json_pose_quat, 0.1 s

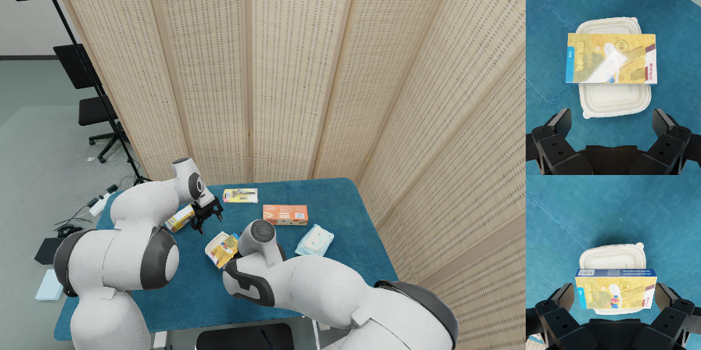R 370 14 181, 23 21 -95, -68 73 0, 85. L 511 150 163, -28 -26 -92, -68 73 0, 85. Camera -57 -27 1096, 68 -4 -73, -3 -100 3
{"right": {"position": [0.370, 0.014, 0.181], "rotation": [0.148, -0.360, 0.919, 0.056], "gripper": 0.085}, "left": {"position": [0.511, 0.150, 0.163], "rotation": [0.182, 0.358, -0.913, 0.070], "gripper": 0.085}}

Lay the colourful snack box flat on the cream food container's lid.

{"done": true}
